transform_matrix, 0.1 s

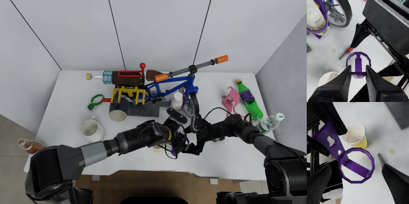R 226 -126 125, -6 73 -68, 92 -22 -32, 96. L 222 -87 186, 25 -45 -86, -66 -73 18, 26. Camera 1 -6 850, 49 2 -87, 3 -100 -1
right matrix: 0.388 0.920 -0.063 0.226 0.648 -0.223 0.728 -0.126 0.656 -0.323 -0.682 0.125; gripper: 0.096
left matrix: 0.705 -0.662 0.253 0.222 -0.521 -0.726 -0.449 -0.087 0.481 0.185 -0.857 0.186; gripper: 0.026

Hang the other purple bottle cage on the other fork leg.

right matrix: 0.390 0.919 -0.064 0.223 0.654 -0.227 0.722 -0.121 0.649 -0.323 -0.689 0.112
left matrix: 0.706 -0.662 0.253 0.222 -0.520 -0.726 -0.450 -0.087 0.481 0.186 -0.856 0.186; gripper: 0.012
